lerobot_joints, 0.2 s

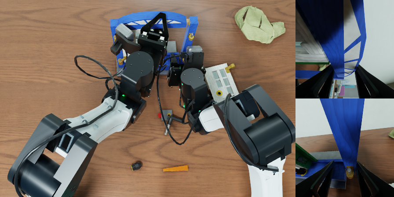R joints 28 126 48 58 17 17, 475 -64 60, 94 14 -32, 9 -98 -17, 48. L joints -33 106 55 51 -15 -90, 472 4 250, 96 -30 0, -1 -1 100, 43. Camera 34 36 901, 34 0 -94, 0 -100 0
{"right_j1.pos": 27.9, "right_j2.pos": 125.8, "right_j3.pos": 48.4, "right_j4.pos": 58.0, "right_j5.pos": 17.4, "right_j6.pos": 16.7, "right_grip.pos": 53, "left_j1.pos": -33.5, "left_j2.pos": 105.9, "left_j3.pos": 54.8, "left_j4.pos": 51.4, "left_j5.pos": -15.0, "left_j6.pos": -89.8, "left_grip.pos": 47}

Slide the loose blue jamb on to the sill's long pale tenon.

{"right_j1.pos": 25.2, "right_j2.pos": 122.3, "right_j3.pos": 46.2, "right_j4.pos": 59.3, "right_j5.pos": 17.4, "right_j6.pos": 15.7, "right_grip.pos": 53, "left_j1.pos": -33.5, "left_j2.pos": 105.9, "left_j3.pos": 54.8, "left_j4.pos": 51.5, "left_j5.pos": -15.0, "left_j6.pos": -89.9, "left_grip.pos": 0}
